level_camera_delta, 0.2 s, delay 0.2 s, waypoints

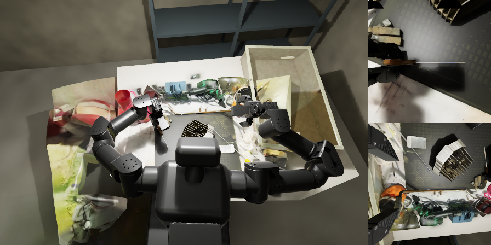R 299 994 595, -18 90 40, -6 -42 91, 104. L -160 1257 627, 0 100 -1, -90 -1 -45, 14. Camera 1275, 0 88 47, 100 0 0

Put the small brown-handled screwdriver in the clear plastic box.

R460510490507465503432 L520430500502501500486
